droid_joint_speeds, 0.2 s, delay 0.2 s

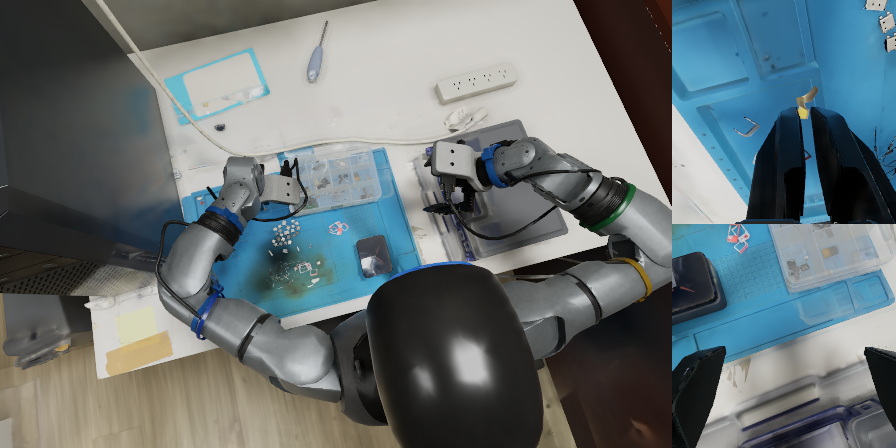R joints -51 -86 37 -28 62 43 45, 239 -118 118, 16 59 -79, 96 -28 -2, 81. L joints -78 66 -81 3 0 27 -77, 292 203 25, -2 7 -100, -98 18 3, 7. Camera 78 84 709, 21 -4 -98, -20 -98 0

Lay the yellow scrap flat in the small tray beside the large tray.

[0.00, 0.00, 0.00, 0.00, 0.00, 0.00, 0.00, 0.00, 0.01, -0.49, 0.01, 0.69, 0.02, 0.14, 0.06, 1.00]
